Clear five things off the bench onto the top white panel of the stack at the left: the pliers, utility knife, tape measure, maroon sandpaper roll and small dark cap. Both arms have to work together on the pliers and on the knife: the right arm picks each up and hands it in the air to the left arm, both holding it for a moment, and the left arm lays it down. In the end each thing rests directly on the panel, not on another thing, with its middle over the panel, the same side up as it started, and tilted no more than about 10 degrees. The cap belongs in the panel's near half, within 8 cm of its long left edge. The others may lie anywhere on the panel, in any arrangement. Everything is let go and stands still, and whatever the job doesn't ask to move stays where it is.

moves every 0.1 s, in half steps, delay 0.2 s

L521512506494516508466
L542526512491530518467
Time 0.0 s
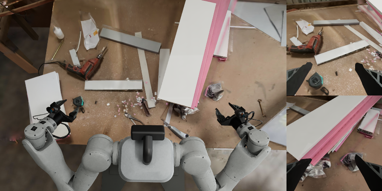C572 R610756317474557578595500532082e588760210 L406756321533558574591501459083e418757214

L563540520485546526480
L576546522481556531500e410412520
L583550522479560534500e398394535
L585558515477562535500
L588554514482562535500
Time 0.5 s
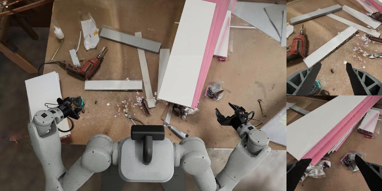C572 R610756317474557578595500532082e588760210 L419763326542572555571512431051e405746219

L586550514486562536500
L592550511488562535500e438402621
L593550508488562535500e453390641
L598554498491564537500
L598552498493564536500
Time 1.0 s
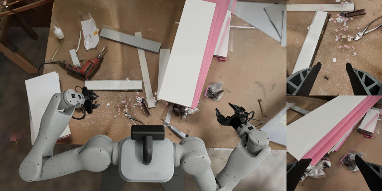C572 R610756317474557578595500532082e588760210 L441776330537590523521516404051e388723243

L604550492495566535500
L604552490499566536500
L608554482502566533500
L611552479503566530500
L615550473507566529500
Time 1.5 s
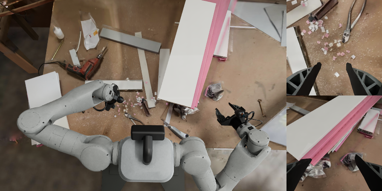C572 R610756317474557578595500532082e588760210 L467788330516599506463512408051e394698285

L619548470510566526500
L619546464512564524500
L619544464513564521500
L603538467512554517500
L583530471511544513500e645492525
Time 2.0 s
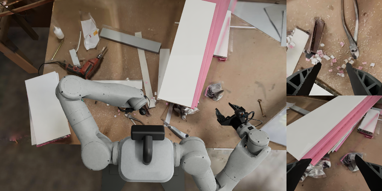C572 R610756317474557578595500532082e588760210 L495799325496599513418504443051e428691317

L547518483505524509500e587488508
L513506496501508504500
hold
hold
hold
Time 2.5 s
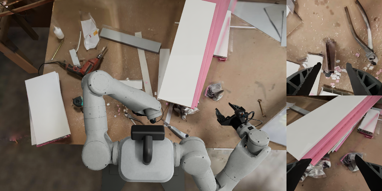C572 R610756317474557578595500532082e588760210 L509804320493598519406500465051e453692323

hold
L503526501500502500500
L507552502
L506570500
L504574501501502502500e546534506
L501560502e545518502
L497542503
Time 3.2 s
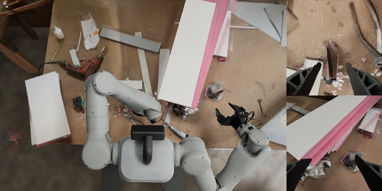C572 R610756317474557578595500532082e588760210 L510814322493598520406501465051e456697325

L497536505
L497536505
L498522501e522500497
L499508498e520490496
hold
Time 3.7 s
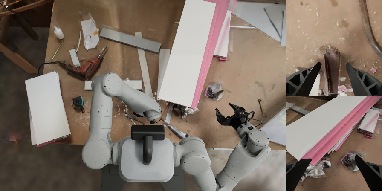C572 R610756317474557578595500532082e588760210 L509824323493598520406500466051e462702325

hold
hold
hold
L502500499500500500460
L502500499500500500460
L500500500500500500462
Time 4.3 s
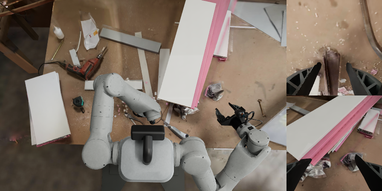C572 R610756317474557578595500532082e588760210 L509825323493598520406500466044e464700325

L501500502500500500474
L501500502500500500474
L501500502500500500474
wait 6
R481506514496500499486 L502466493
R464512531491500497486 L504432486
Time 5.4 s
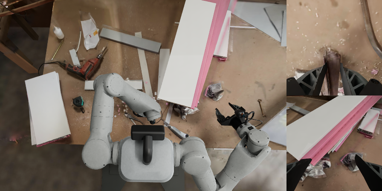C572 R610756317474557578595500532082e589759210 L509825323493598520406500466026e464699325

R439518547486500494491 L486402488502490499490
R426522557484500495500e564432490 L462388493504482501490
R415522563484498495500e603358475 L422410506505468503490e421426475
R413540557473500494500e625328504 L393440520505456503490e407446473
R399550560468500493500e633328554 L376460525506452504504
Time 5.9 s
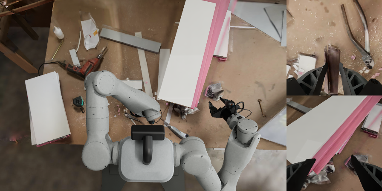C572 R599758327477563574595499530068e596754213 L503806320489597520410498457016e455687321

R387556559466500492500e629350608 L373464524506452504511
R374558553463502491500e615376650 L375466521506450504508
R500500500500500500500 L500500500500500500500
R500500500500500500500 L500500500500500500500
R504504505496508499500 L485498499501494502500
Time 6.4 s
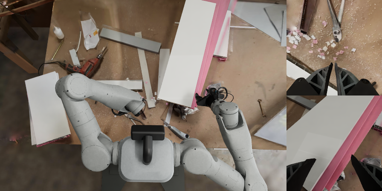C572 R584761339479572566595500531068e616729220 L476797325478596518431498428010e433678314

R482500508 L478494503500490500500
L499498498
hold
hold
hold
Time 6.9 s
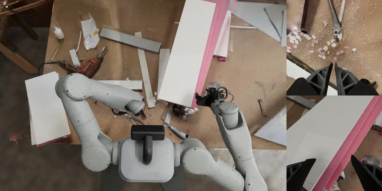C572 R585761339480572566596500529068e616729220 L475797325478596517432498427010e434678314

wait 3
L531508486499514498540
L565516473497528497540
L600526459496542493526
L618532454495548491507
L607530455496544493500
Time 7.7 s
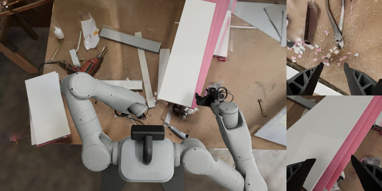C572 R585761339480572566596500529068e616729220 L484799321482597518423498436045e439680316

L593524462496538495500
L552514479497522497500
L519506494499508498500
L504502501
hold
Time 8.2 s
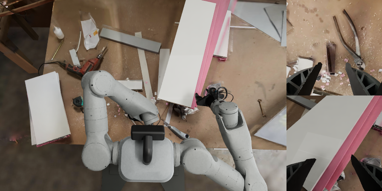C572 R585761339480572566596500529068e616729220 L504804313492598519408500460048e455684321

hold
L502526506
L501554510
L495570512
L495576510498502501500
L496562508e532530507
L495546504e534516502
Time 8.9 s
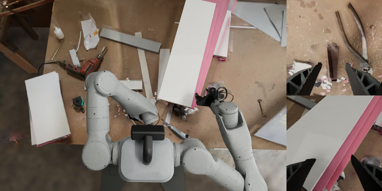C572 R585761339480572566596500529068e616729220 L504814316493598520408501461048e458691323

L496536508
L496534508
L499522503
L500508500e512500498
Le512496498
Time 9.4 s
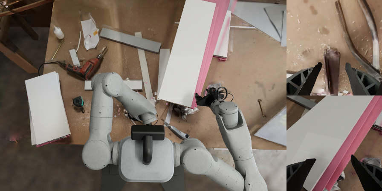C572 R585761339480572566596500529068e616729220 L503824317492598519408500461048e463696324

hold
hold
hold
L501500502502500499460
L500500500502500499460
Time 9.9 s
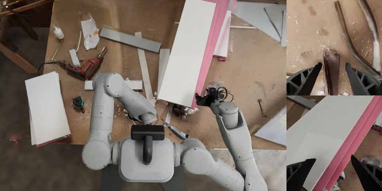C572 R585761339480572566596500529068e616729220 L503825317492598519408500462048e465696324

L499500498500500500464
L499502496498500501474
L499502498500500500474
L499500498500500500474
hold
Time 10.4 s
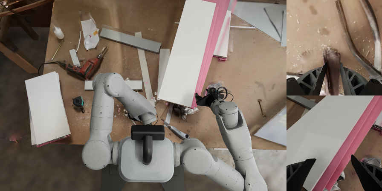C572 R585761339480572566596500529068e617729221 L503825318493598520408501462026e464696324

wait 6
R486508509496500499500 L502466493
R471516520491500499500 L506430486
R449522525486498496500 L484398495503488501490
R437526526484498495500e543436602 L457384503505478503490
R425524520483498493500e536428612 L417408522508464504490
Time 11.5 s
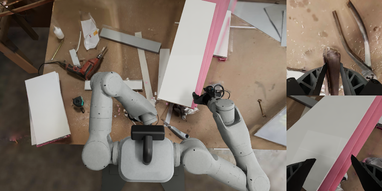C572 R580764342481576563596501528068e620726228 L502816314491598518408499460026e461690322

R421528509480500492500 L390438535508452504490
R415522498483498493500 L371456537506446506490
R414520488484498495500 L371460535506446506490e404458451
R415518479484500497500 L370462533506446506490e412460442
R418514474486500496500 L369462538506448506490
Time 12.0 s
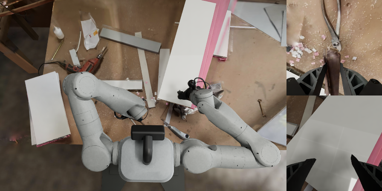C572 R560769344485585550596500528068e626712255 L478798319480596517429497430026e439676314

R420512467488498495500 L368464528506448506490
R419508465488498495500 L366466522508448504490
R421506462489498497500 L366470507507450502490
R423504462491498497500 L365472499507450502490
R422506460491500497500e435448586 L365478486504454501490
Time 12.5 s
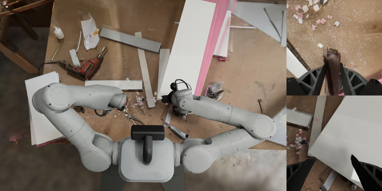C572 R540772336488591539596501527068e619701280 L444791324469595509467497406026e418668297

R420506460491498497500e424446583 L367482479506458498490
R427510462492496496500 L371486466505460496490
R427514462492492496500 L373488459504462494490
R430526457492486496500 L376494447506466494490
R432534459492482496500 L378496440506470494490
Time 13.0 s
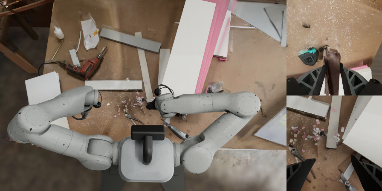C572 R522774327490594531596501528068e604691300 L414787318468595499500499400026e404666276

R440546456492476496500e427498547 L382500433504472492490
R444554457493472498500e431502539 L379498430504472494490e504490434
R459564458493468498500 L384516428504474494490e493504452
R463570457495464497500 L389534430504476494490
R470572459495462497500e439510526 L428560454501484497490
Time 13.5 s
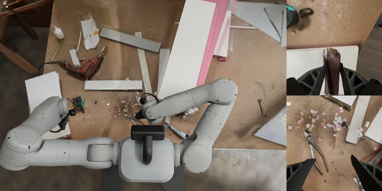C572 R504785315488597523587500549068e583690314 L382789300477597494527500404026e403663256

R474572458495460497500e433500521 L463578476500492500490
R485558473498468494500 L494568489
R486546477497476497500 L498544492
R490526489497488499500 L497518499
R499510496e483488499 L497506499
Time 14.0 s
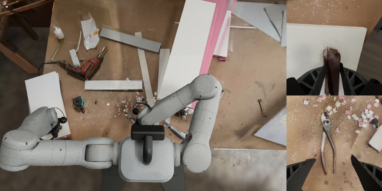C572 R497801305484598515567500574068e570693320 L370802292480598493536501407026e396671255

Re489484497 L496500501
R500498506 L496500501
L496500499
hold
hold
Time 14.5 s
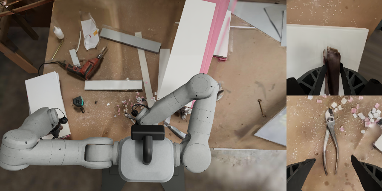C572 R497803304484598513564500577068e566693320 L370804292480598493536501407026e395672256

hold
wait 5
L500500500500500500524
L500502500500500500524
L500502500500500500520
hold
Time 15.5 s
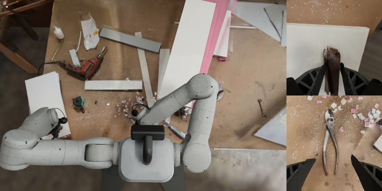C572 R497803304484598514565500576068e566693320 L370804292480598493536501407037e396672256

L501466502
L503432501
L529420531509482495500
L559426559517466488500
L583460583524458482500
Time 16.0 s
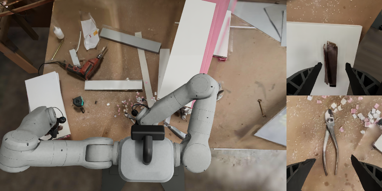C572 R497803304484598514565500576068e566693320 L371796292481598493539501408048e398668254

L592490590526454481500
L601516594526454477500
L603524593526454477500
L602536589524454478500
L604544588524456478500
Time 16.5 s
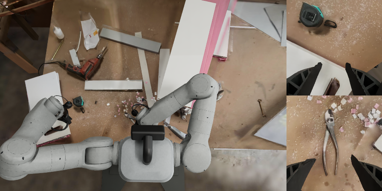C572 R497803304484598514565500576068e566693320 L388791309494600505570508429048e397670248

L603550585524456478500
L601552579522458478500
L588546566519464479500
L577538555515470482500
L543520530508484491500
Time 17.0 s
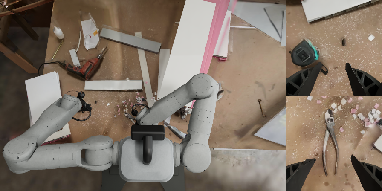C572 R497803304484598514565500576068e566693320 L412804332504596528595505471048e386695252

L520506508
L503498503
L503498503
L503498503
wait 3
R500528494 L504520507499500498493
R501554489 L508544512499500498493
R506572479e449522512 L510558511499500498495
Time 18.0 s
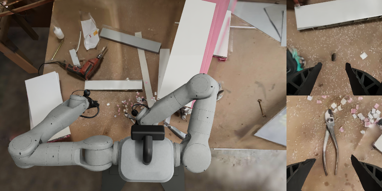C572 R496804305484598514565500576068e565693320 L420808338506594534598501480047e384705256

R505576482498498501500e438518509 L510562511
R508562491 L507550510
R508546491 L507538508
R501538491e454504500 L505532509
R500538494e444496497 L502534508
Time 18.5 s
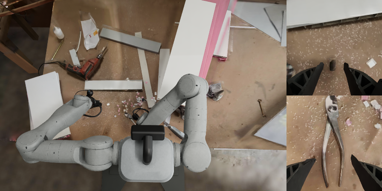C572 R497819302483598514564500577068e556699323 L422820342507594534598500480042e384715260

R505522503 L503522503
R504508501 L503510497
L501502497
hold
hold
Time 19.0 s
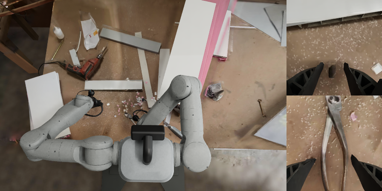C572 R497825301483598514564501577068e549700323 L422825343507594534598500481042e385720262

R501500497499500498460 L499502498500502500460
R502500499499500498460 L499502498500502500460
R500500500500498500460 L499502498500500500472
R499500498500498500460 L499502498500500500488
R500500500500498500460 L499502498500500500488
R500500500500500500460 L499502496498500501488
